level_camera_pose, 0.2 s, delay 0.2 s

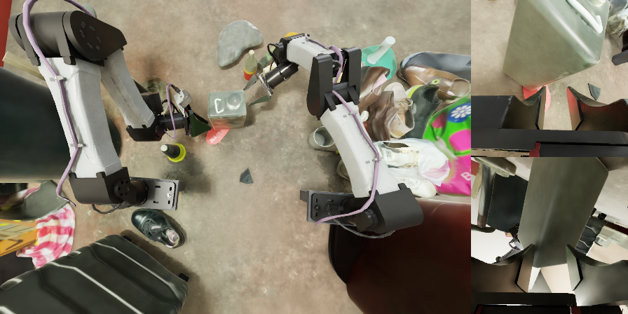R 24 594 299, -81 46 -37, 55 36 -75, 52. L -137 610 199, 89 37 28, 44 -48 -76, 34. Camera 741, -4 99 11, 100 4 0
R506648325419546463555536425052 L466652300589537528544452424034

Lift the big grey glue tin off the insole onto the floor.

R501646324419547464556539427051 L470652303589536529544453423034
